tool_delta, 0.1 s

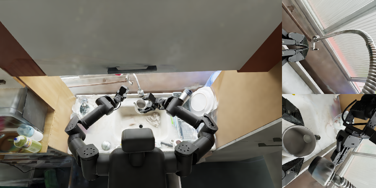R 0 1250 592, -73 62 29, 35 -1 94, 86. L -106 1248 748, 28 50 82, 85 27 -45, 0. Camera 1561, 1 88 48, 100 -1 0

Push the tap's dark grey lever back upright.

R494467502504499499459 L490491466500499500500
